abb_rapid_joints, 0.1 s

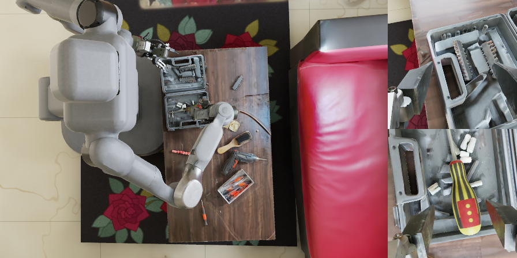R joints -10 60 -60 85 -29 38 -67, 298 -57 84, -31 10 -95, -8 99 13, 57. L joints 120 -69 -18 -119 -6 10 -10, 192 166 126, 69 -14 -70, -20 -98 0, 62. Camera 327 -140 1992, -3 0 -100, 100 -1 -3
T_ROB_R: MoveAbsJ [-9.8,59.5,-60.0,84.6,-28.7,38.2,-66.8], vmax, fine, tool0;
T_ROB_R: g_MoveTo 56.7;
T_ROB_L: MoveAbsJ [120.0,-68.9,-17.6,-119.5,-5.5,9.7,-10.1], vmax, fine, tool0;
T_ROB_L: g_MoveTo 62.4;

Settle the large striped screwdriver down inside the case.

T_ROB_R: MoveAbsJ [-7.6,64.2,-64.4,82.9,-28.0,35.5,-69.7], vmax, fine, tool0;
T_ROB_R: g_MoveTo 56.2;
T_ROB_L: g_MoveTo 62.2;
